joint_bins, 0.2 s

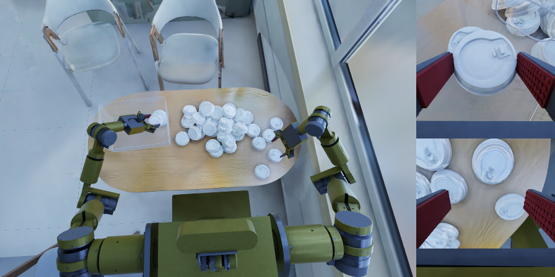R joints -59 69 -119 113 55 -120 -58, 401 -346 111, -8 23 -97, -94 -34 0, 81. L joints -112 -75 111 -103 -39 79 20, 596 282 100, 42 -50 -75, -76 -65 1, 69. Camera 80 12 1234, 33 -1 -94, -5 -100 -1

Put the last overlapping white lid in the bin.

128 128 128 128 128 128 128 255 114 121 132 155 128 119 135 183
